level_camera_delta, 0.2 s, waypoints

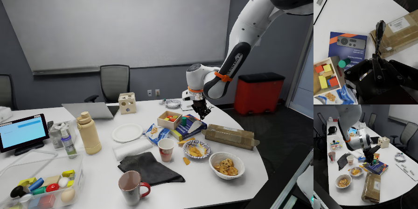R 245 485 817, 23 95 23, 58 5 -81, 7. Camera 630, -3 42 91, 100 7 0

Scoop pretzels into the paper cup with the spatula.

R500525512495500492494
